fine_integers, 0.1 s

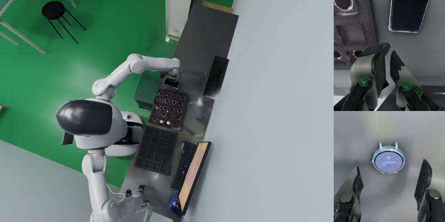R 237 -524 28, 0 1 -100, 1 100 1, 66. L 492 489 176, 0 0 -100, 22 97 0, 0. Camera 447 -107 1373, -1 23 -97, 100 3 0
23736,-52434,2799,149,31375,102,6624,49169,48908,17649,3543,31184,-56,0

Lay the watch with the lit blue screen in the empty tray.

23618,-52426,2098,320,31376,75,6578,49166,48891,17637,3518,31178,-42,0
